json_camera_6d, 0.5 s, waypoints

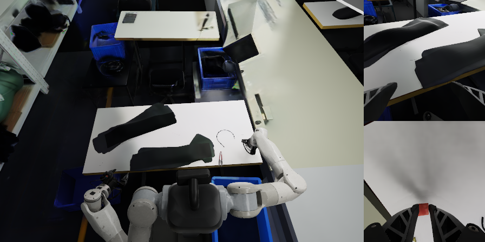R 483 174 1362, 9 34 94, -96 -23 18, 16. L -371 317 1167, 27 -32 91, 95 24 -21, 82. Camera 1271, -2 -55 -83
{"right": {"position": [0.483, 0.174, 1.362], "rotation": [-0.278, 0.911, -0.304, -0.956, -0.232, 0.178], "gripper": 0.016}, "left": {"position": [-0.371, 0.317, 1.167], "rotation": [0.150, -0.919, -0.364, 0.950, 0.236, -0.205], "gripper": 0.082}}

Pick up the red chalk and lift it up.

{"right": {"position": [0.443, 0.133, 1.306], "rotation": [-0.269, 0.919, -0.288, -0.959, -0.227, 0.170], "gripper": 0.013}, "left": {"position": [-0.371, 0.317, 1.167], "rotation": [0.150, -0.919, -0.364, 0.950, 0.236, -0.205], "gripper": 0.082}}
